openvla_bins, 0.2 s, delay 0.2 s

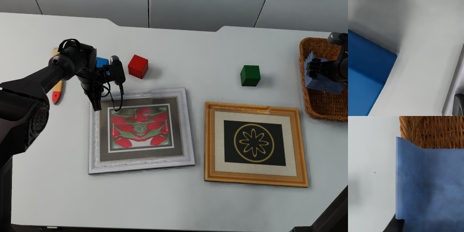R 450 -124 896, 1 -1 100, 98 19 -1, 88. L -238 -69 926, -8 35 93, 27 91 -32, 0. Camera 852, 6 -42 -91

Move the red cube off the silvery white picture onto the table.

130 139 151 130 128 128 117 128 128 128 128 128 128 0
